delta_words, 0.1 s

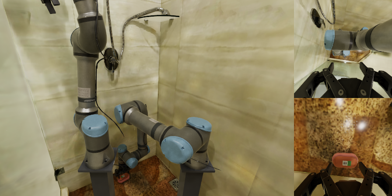R -197 1044 867, -2 100 4, -79 0 -62, 87. L -354 -133 604, 28 96 7, 66 -15 -74, 87. Camera 1112, 0 35 94, 100 -1 0

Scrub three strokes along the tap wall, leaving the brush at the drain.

R left 2 up 3 away 3 tipnear 2 ccw 22 tipright 2 open 1 L right 0 tipaway 0
